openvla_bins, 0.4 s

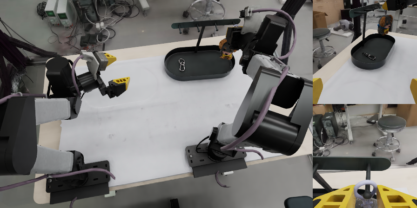R 277 -261 701, -11 -68 73, 99 -10 6, 20. L -122 -115 660, 84 -42 35, 54 75 -39, 93. Camera 696, 0 -45 -89

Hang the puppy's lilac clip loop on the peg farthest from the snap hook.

127 124 133 128 128 128 21 128 128 128 128 128 128 255
